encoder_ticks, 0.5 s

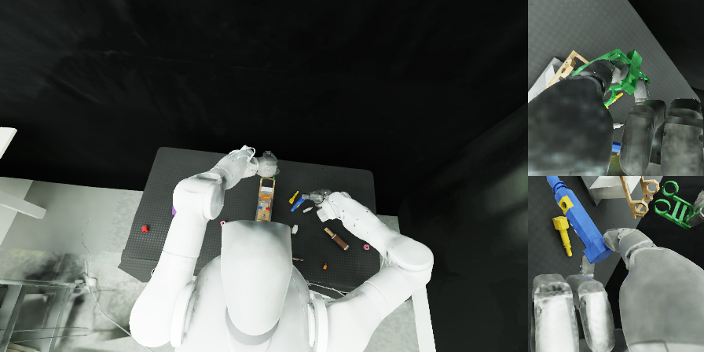R joints 101 -53 -34 90 -11 -13 -29, 487 -184 141, 7 80 -60, -38 58 72, 23, tips -41 -82 195, -39 -111 195, -21 -77 97, -3 -80 91, 17 -87 79. L joints 113 7 -77 56 -115 -46 -6, 598 -7 198, 65 -7 -76, 1 -100 10, 13, tips -40 90 191, -40 110 192, -20 80 100, 0 82 92, 19 85 84. Camera 52 -12 1242, 43 2 -90, 10 -99 2
3193,1442,1663,3075,1919,1897,1722,23,-41,-82,195,-39,-111,195,-21,-77,97,-3,-80,91,17,-87,79,3331,2123,1177,2680,741,1528,1976,13,-40,90,191,-40,110,192,-20,80,100,0,82,92,19,85,84

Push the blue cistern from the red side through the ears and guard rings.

3049,1450,1806,3014,2310,1837,1845,0,-41,-81,195,-39,-112,195,-21,-77,97,-3,-80,91,17,-87,79,3320,2087,1245,2678,686,1560,1998,0,-40,90,191,-40,110,192,-20,80,100,0,82,92,19,85,84
